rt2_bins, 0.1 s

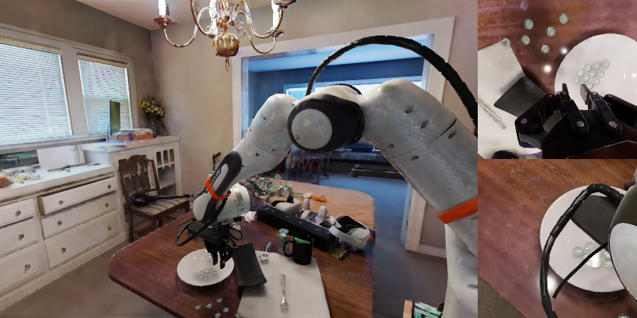R 644 -27 78, 2 2 -100, 100 7 2, 30. Camera 123 515 621, 61 -77 -20, -78 -62 0

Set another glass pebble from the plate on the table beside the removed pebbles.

0 134 125 121 128 128 139 170
